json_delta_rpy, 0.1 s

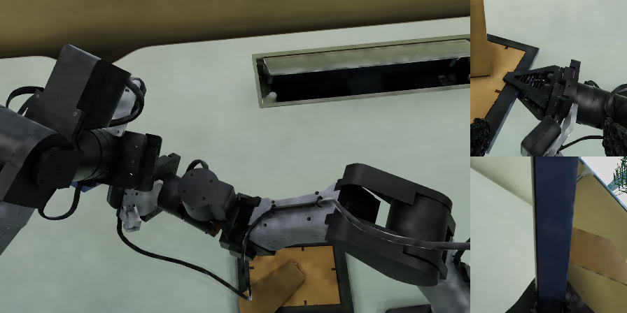R 295 199 153, 59 80 -8, 58 -36 73, 13. L 246 164 285, 41 -16 -90, -34 -94 2, 80. Camera -44 51 855, 43 -5 -90, -12 -99 0

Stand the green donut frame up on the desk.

{"right": {"position": {"x": 4.3, "y": 4.3, "z": 0.2}, "rotation": {"roll": 1.2, "pitch": 1.8, "yaw": 0.5}, "grip": 0.00}, "left": {"position": {"x": -9.4, "y": -1.2, "z": 2.8}, "rotation": {"roll": -0.7, "pitch": -0.1, "yaw": -1.1}}}
